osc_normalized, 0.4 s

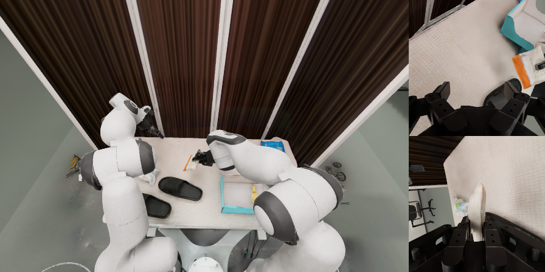R 494 103 187, 16 73 -66, -15 -64 -75, 15. L 631 338 213, -8 -61 -79, -59 -61 53, 85. Camera -61 52 1060, 65 1 -76, 6 -100 3

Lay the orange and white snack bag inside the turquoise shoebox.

[-0.167, -0.305, 0.017, -0.008, 0.000, 0.085, 0.64, -0.053, -0.161, -0.017, -0.039, 0.234, 0.359, -1.00]
